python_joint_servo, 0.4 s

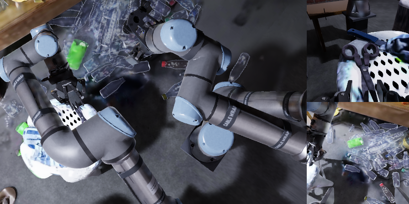R joints -72 -54 -112 -78 82 15, 375 -288 766, 44 0 -90, 1 -100 1, 88. L joints -109 -144 -51 -133 99 185, 495 -34 449, -74 42 -52, 48 87 0, 40. Camera 91 15 1844, 12 -17 -98, -80 -60 0
right.servo_j([-1.264, -0.949, -1.963, -1.361, 1.433, 0.262])
right.gripper.move(0.088)
left.servo_j([-1.900, -2.521, -0.882, -2.319, 1.726, 3.229])
left.gripper.move(0.040)

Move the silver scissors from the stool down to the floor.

left.servo_j([-1.887, -2.504, -0.943, -2.288, 1.725, 3.223])
